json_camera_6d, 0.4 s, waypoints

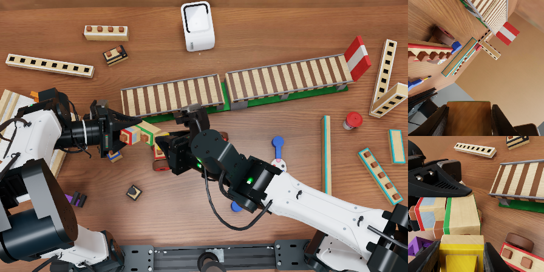R -85 8 741, -75 -32 58, 66 -27 70, 30. L -154 -18 785, 91 -11 41, 12 -85 -51, 31. Camera 910, 1 -31 -95
{"right": {"position": [-0.085, 0.008, 0.741], "rotation": [0.070, -0.905, -0.419, 0.657, -0.275, 0.702], "gripper": 0.030}, "left": {"position": [-0.154, -0.018, 0.785], "rotation": [-0.402, -0.512, 0.759, 0.124, -0.852, -0.508], "gripper": 0.031}}

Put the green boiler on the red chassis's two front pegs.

{"right": {"position": [-0.087, 0.011, 0.754], "rotation": [0.110, -0.882, -0.459, 0.613, -0.303, 0.730], "gripper": 0.000}, "left": {"position": [-0.138, -0.010, 0.776], "rotation": [-0.348, -0.501, 0.793, 0.119, -0.862, -0.493], "gripper": 0.000}}
